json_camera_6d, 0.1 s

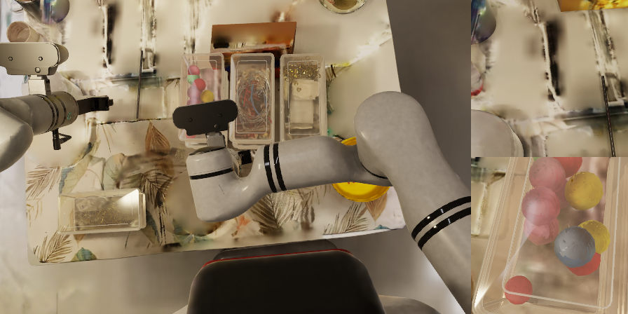R -11 1 848, 5 -8 100, 98 -17 -6, 29. L -266 -109 820, 10 -22 97, 99 3 -10, 19. Camera 866, -9 -16 -98
{"right": {"position": [-0.011, 0.001, 0.848], "rotation": [-0.170, -0.983, -0.070, 0.984, -0.166, -0.065], "gripper": 0.029}, "left": {"position": [-0.266, -0.109, 0.820], "rotation": [0.008, -0.974, -0.227, 0.994, 0.031, -0.100], "gripper": 0.019}}

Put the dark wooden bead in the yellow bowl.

{"right": {"position": [-0.011, 0.000, 0.855], "rotation": [-0.174, -0.982, -0.068, 0.983, -0.170, -0.065], "gripper": 0.030}, "left": {"position": [-0.266, -0.109, 0.820], "rotation": [0.007, -0.974, -0.227, 0.994, 0.031, -0.101], "gripper": 0.020}}
